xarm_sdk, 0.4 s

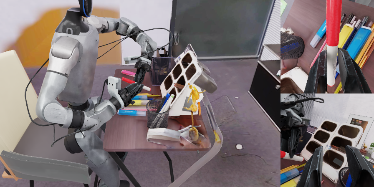R 226 -71 164, 66 72 23, 67 -70 24, 31. L 211 50 96, -26 -64 -73, -57 71 -42, 12. Camera 295 -835 654, -7 82 -57, 100 8 -1
right.set_servo_cartesian([225.7, -71.2, 163.6, 46.8, -70.5, 178.8])
right.set_gripper_position(316)
left.set_servo_cartesian([211.0, 49.9, 95.5, -150.1, -32.9, -158.7])
left.set_gripper_position(127)

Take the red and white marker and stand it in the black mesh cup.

right.set_servo_cartesian([206.6, -57.5, 165.9, 46.5, -59.5, 189.2])
right.set_gripper_position(326)
left.set_servo_cartesian([233.2, 22.0, 128.1, -134.5, -45.4, -160.8])
left.set_gripper_position(0)
